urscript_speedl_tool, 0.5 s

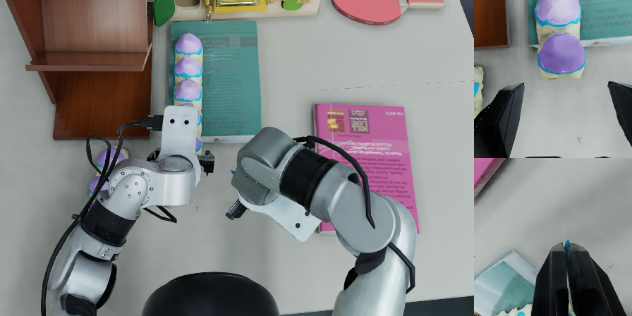R 77 763 292, 14 97 21, -61 25 -75, 3. L -48 770 366, 3 79 61, 100 2 -6, 65. Camera 854, 4 91 42, 100 -5 0

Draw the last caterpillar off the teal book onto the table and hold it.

speedl(in_tool([0.000, 0.000, 0.001, 0.00, 0.00, 0.00]), a=5) # right
rq_move(255) # right
speedl(in_tool([0.001, 0.000, -0.001, -0.01, 0.01, 0.00]), a=5) # left
rq_move(51) # left
